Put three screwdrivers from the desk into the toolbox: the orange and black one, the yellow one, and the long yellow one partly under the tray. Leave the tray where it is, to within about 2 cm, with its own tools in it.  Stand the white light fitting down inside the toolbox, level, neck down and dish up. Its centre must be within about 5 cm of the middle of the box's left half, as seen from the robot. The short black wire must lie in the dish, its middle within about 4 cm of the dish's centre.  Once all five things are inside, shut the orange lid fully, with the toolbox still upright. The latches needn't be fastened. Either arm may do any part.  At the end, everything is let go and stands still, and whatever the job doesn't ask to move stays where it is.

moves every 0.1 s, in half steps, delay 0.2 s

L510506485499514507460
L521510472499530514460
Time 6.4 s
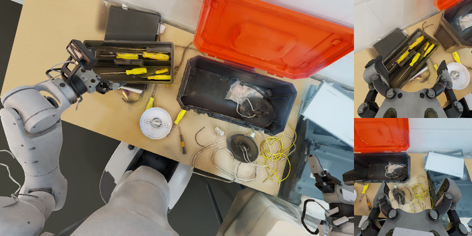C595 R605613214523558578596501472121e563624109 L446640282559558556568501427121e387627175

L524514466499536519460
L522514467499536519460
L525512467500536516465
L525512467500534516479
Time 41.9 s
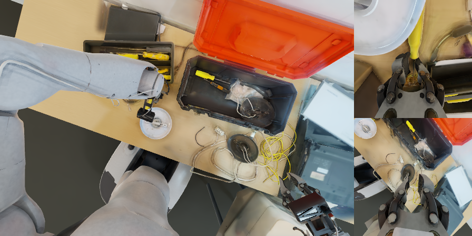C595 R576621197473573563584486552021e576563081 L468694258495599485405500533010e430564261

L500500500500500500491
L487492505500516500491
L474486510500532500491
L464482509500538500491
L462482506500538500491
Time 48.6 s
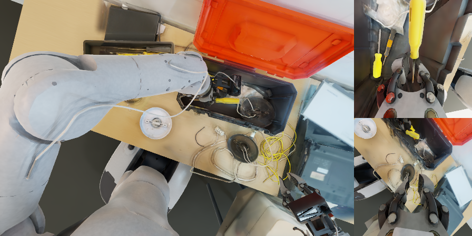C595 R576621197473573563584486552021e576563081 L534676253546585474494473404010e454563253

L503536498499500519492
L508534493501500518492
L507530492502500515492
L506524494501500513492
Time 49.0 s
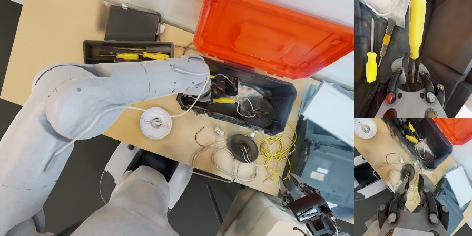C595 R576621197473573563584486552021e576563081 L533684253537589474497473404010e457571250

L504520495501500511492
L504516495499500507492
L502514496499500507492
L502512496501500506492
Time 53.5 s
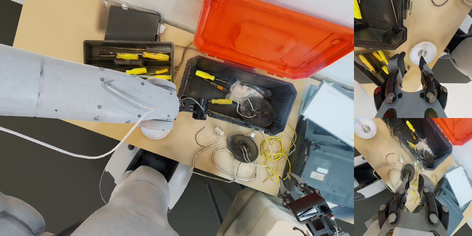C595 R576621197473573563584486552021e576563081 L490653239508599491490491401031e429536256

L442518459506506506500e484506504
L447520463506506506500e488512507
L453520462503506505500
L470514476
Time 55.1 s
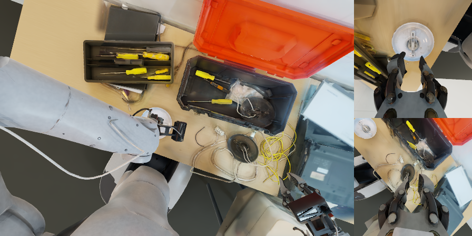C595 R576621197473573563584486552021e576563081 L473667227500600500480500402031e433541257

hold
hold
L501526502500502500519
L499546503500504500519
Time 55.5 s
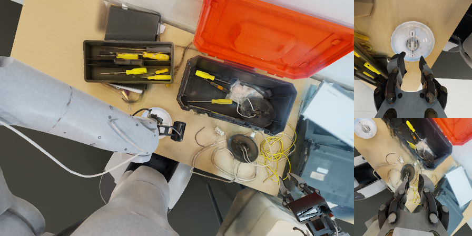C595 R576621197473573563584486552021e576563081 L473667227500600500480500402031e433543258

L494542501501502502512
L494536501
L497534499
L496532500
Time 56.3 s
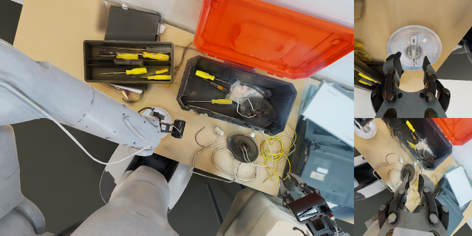C595 R576621197473573563584486552021e576563081 L473679228500600501479501402050e437552259

L502512499
L499514498
L500514500
L497514499
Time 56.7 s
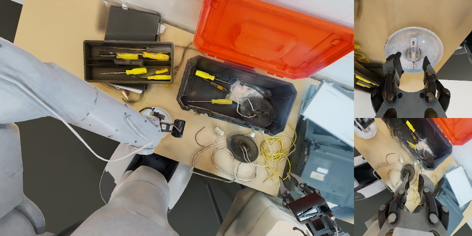C595 R576621197473573563584486552021e576563081 L473682228500600501479501402050e437554259

L497508499
L496504500
hold
hold
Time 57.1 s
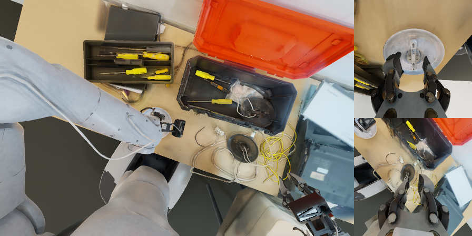C595 R576621197473573563584486552021e576563081 L473683228500600500479501402050e438556259

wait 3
L500500500500502500460
L500500500500502500460
L500500500500500500463
L500500500500500500473
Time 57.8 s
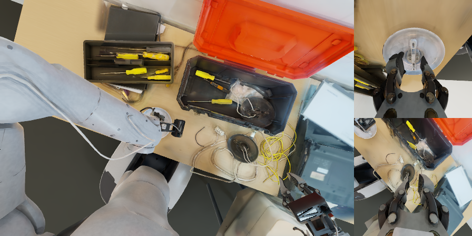C595 R576621197473573563584486552021e576563081 L473683228500600500478500402028e438556259

L500500500500500500473
L500500500500500500473
L500466500
L500432500
L504414500
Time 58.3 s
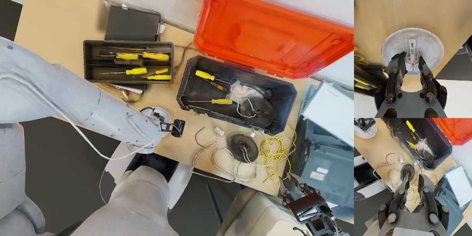C595 R576621197473573563584486552021e576563081 L472682228499600501478500402028e437553259

L507412501
L505412502e445450497
L505412502e440456495
L508446498
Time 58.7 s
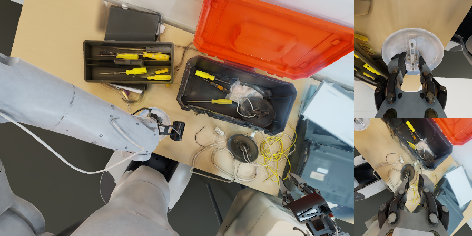C595 R576621197473573563584486552021e576563081 L472665228499600501478500402028e431543258

L508480498
hold
hold
hold
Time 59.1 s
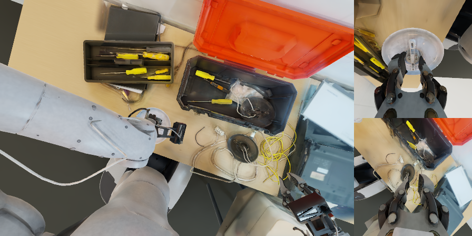C595 R576621197473573563584486552021e576563081 L473658228500600501478501402028e424537257

L504454502
L507412505
L537422525
L556454537e496494498
L549476534e506508503
L549490530
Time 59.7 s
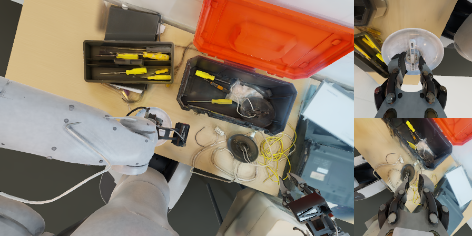C595 R576621197473573563584486552021e576563081 L479644232500600501478500402028e422533255

L555496536
L563496542
L565498541
L565500541e536528507
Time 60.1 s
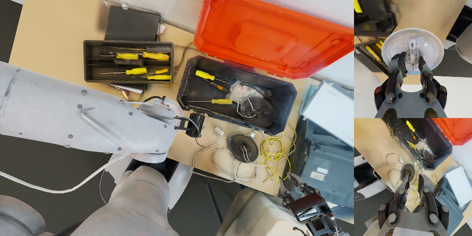C595 R576621197473573563584486552021e576563081 L488643239500600500478500402028e426535256

L563502542e536532507
L543502526
L543502526
L554502534
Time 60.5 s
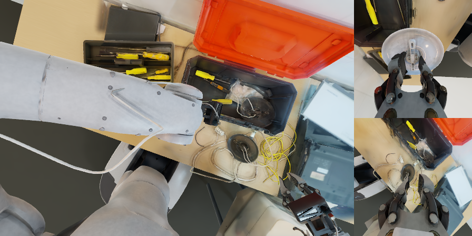C595 R576621197473573563584486552021e576563081 L499643246500600501479501402028e433539256

L565500541
L544502528
L543508526e528532500
L553512532500502500490e538542499
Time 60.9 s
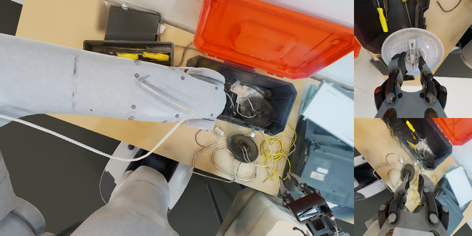C595 R576621197473573563584486552021e576563081 L509643253500600501478501402028e440542255

L559512535
L553526532
L550542531
L534536520
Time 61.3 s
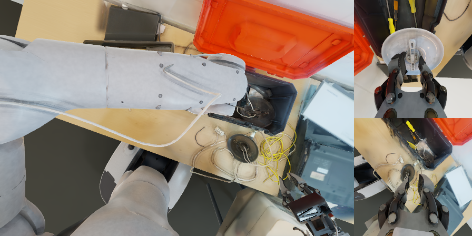C595 R576621197473573563584486552021e576563081 L519645260500600501478501403028e447549254

L522548515
L520562514
L512562509
L505562504e515556494
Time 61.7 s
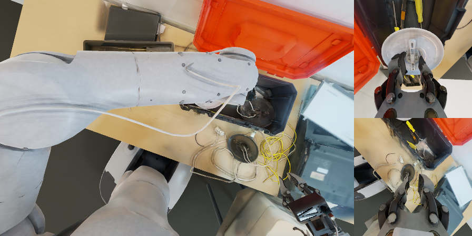C595 R576621197473573563584486552021e576563081 L525655264501600501478501403028e454557252

L502570503e510560494
L502572495
L502562495
L499552498
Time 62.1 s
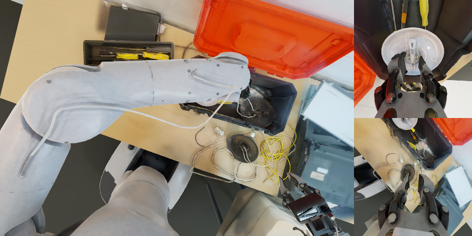C595 R576621197473573563584486552021e576563081 L526667264501600501478501403028e457567250

L497544499
L499532498
L499526498
L500524500
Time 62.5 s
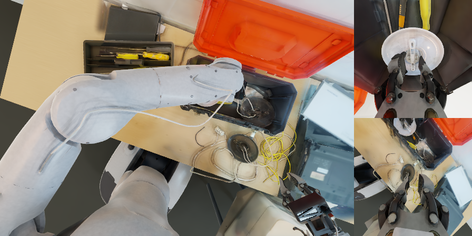C595 R576621197473573563584486552021e576563081 L526676264501600500478501402028e460573248

L500522500
L500518500
L499514498
L499512498
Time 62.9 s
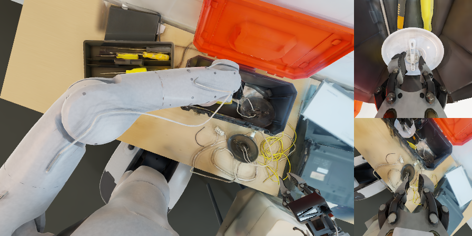C595 R576621197473573563584486552021e576563081 L526679264501600500478500402028e460576247

L500514500
L500514500
L500512500
L500506500
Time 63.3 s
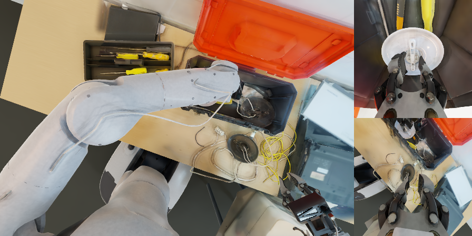C595 R576621197473573563584486552021e576563081 L526682264500600500478500402028e461577246

hold
hold
hold
L500502500500502500518
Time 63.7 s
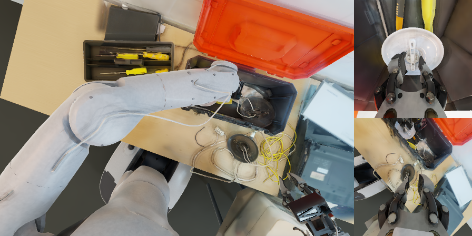C595 R576621197473573563584486552021e576563081 L526682264500600500478501402028e461578246

L499502498500502500518
L500502500500500500516
hold
hold
hold
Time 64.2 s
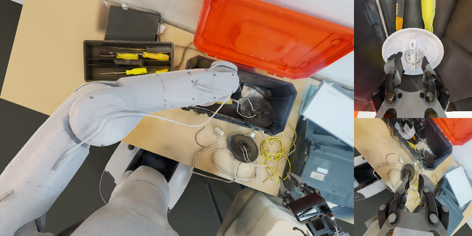C595 R576621197473573563584486552021e576563081 L526682265501600501477501403045e461578246

hold
L499456498500502500500
L499412498500504500500
L505386504
L505388502501504497500
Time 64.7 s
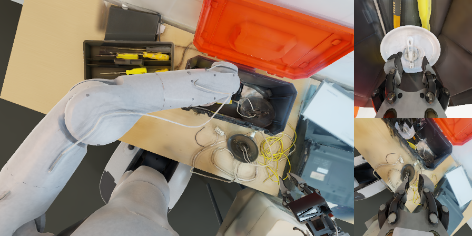C595 R576621197473573563584486552021e576563081 L526675263499600500476500403045e459573248

L503410480499506498500e471454519
L501426465500508500500e474466515
L500454443499516498500
L500468436501524497500
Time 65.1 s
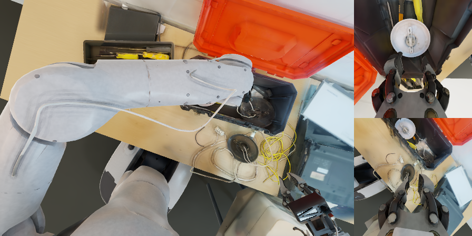C595 R576621197473573563584486552021e576563081 L525657260499600500472500404045e455562252

L498484455499518498500
L498494455499514498500
L495502443502516499500
L496504431500520500500
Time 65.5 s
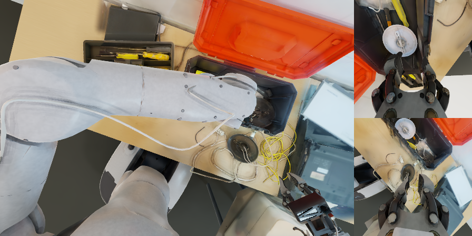C595 R576621197473573563584486552021e576563081 L525654250500600500460500408045e454559253

L496506431500520500500
L496506431502520499500
L495508427500520500500e509512495
L495508427499520498500e510516494
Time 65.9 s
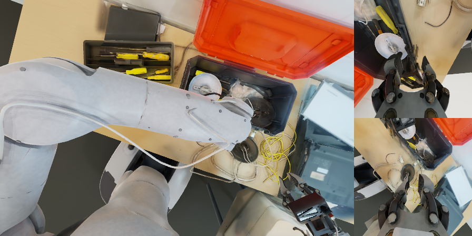C595 R576621197473573563584486552021e576563081 L523656236500600500448500415045e455558252

L495512422497520499500
L495510422500520500500
L495514427500520500500
L495520427499522498500
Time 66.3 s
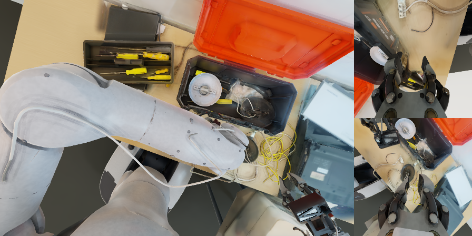C595 R576621197473573563584486552021e576563081 L522658221500600501437500422045e458560250

L495520438499520498500e518524487
L494534446498520501500e520534486
L497542451498520501500
L496538461500518500500
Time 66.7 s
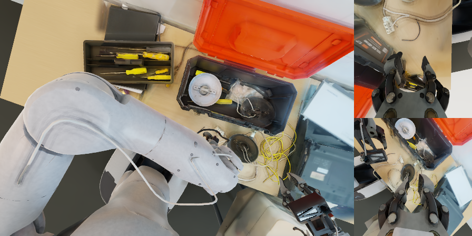C595 R576621197473573563584486552021e576563081 L521663209501600500426501433045e462564247

L496536481500514500500
L500536496500510500500
L498534501500508500500
L500528500500506500500e499528498
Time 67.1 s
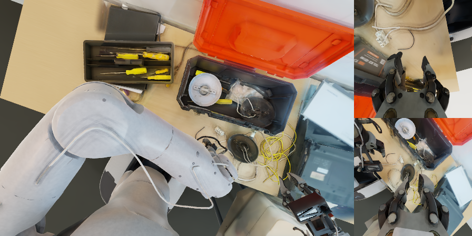C595 R576621197473573563584486552021e576563081 L521670204501600500419500441045e465569245

L500522500500504500500e497528499
L501516497500504500500
L503512501
L503512501500502500500
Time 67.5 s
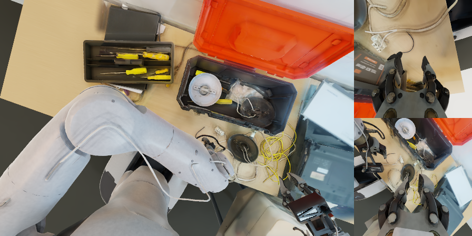C595 R576621197473573563584486552021e576563081 L521675204500600500417500445045e465573244

L500512500
L500512500500504500500
L500512500
L501506502e496514500
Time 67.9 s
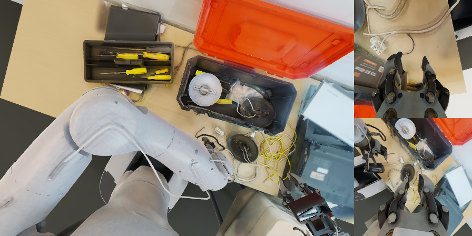C595 R576621197473573563584486552021e576563081 L521677204500600500416500446045e465574243

Le495512503
hold
hold
L502498503
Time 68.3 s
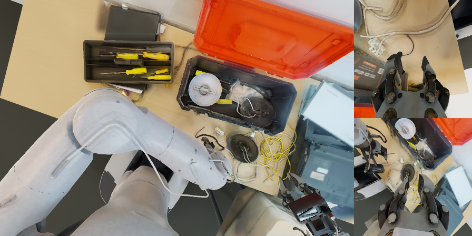C595 R576621197473573563584486552021e576563081 L521678203500600500415500447045e465576243

hold
hold
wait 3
L503526501500500500486
L504548502500500500486
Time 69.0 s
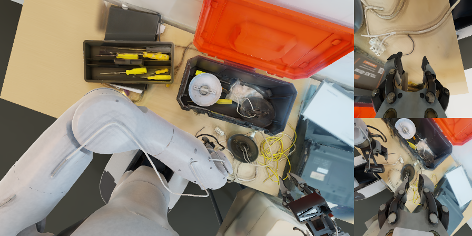C595 R576621197473573563584486552021e576563081 L521678204500600500415500447045e465577243

L497544499499500503490
L496536498
L501532497e496534493
L498532497e492536493
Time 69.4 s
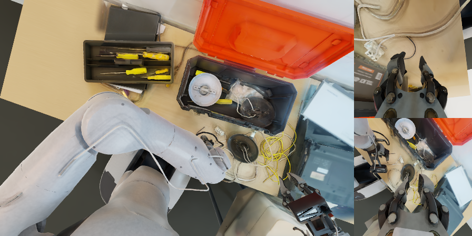C595 R576621197473573563584486552021e576563081 L522686205500600500416500446031e466581241

L498520492
L498516497
L499516498
L499516498
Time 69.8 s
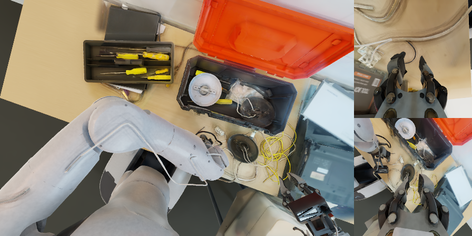C595 R576621197473573563584486552021e576563081 L522690205500600500416500446031e465585240

L498516497
L498514497e494520497
L498514497e492522498
L499512494
